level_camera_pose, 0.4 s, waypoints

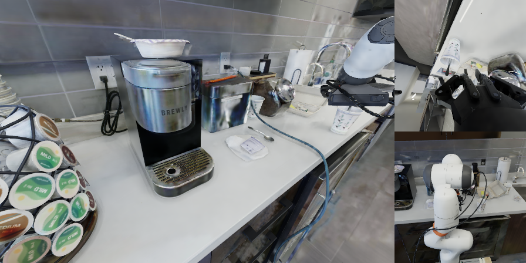R 576 200 635, 41 66 64, -89 13 43, 29. Camera 370, 0 50 87, 100 -1 0
R644550409541566564411513543029

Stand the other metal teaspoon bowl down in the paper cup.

R613551396518589543402518504030
